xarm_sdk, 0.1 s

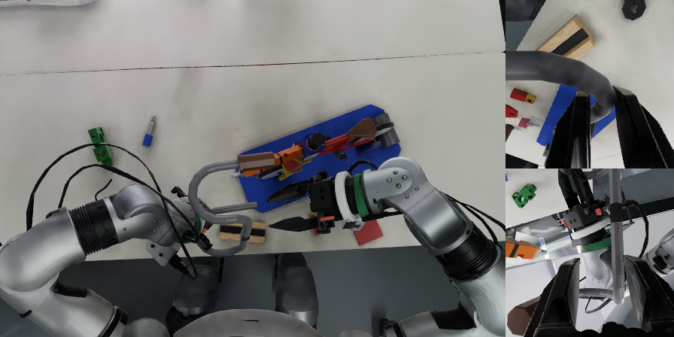R 204 -33 260, -19 87 -45, -97 -9 23, 31. L 201 84 113, 10 -21 -97, 67 73 -9, 14. Camera 176 -7 862, 15 2 -99, 3 -100 -1
right.set_servo_cartesian([204.2, -32.7, 260.3, 152.9, 59.8, -108.6])
right.set_gripper_position(325)
left.set_servo_cartesian([200.7, 83.6, 113.2, -174.6, 12.5, 138.6])
left.set_gripper_position(144)

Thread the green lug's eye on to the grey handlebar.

right.set_servo_cartesian([200.5, -24.8, 271.5, 150.6, 61.9, -108.1])
right.set_gripper_position(332)
left.set_servo_cartesian([200.9, 83.5, 113.2, -174.6, 12.6, 138.6])
left.set_gripper_position(0)
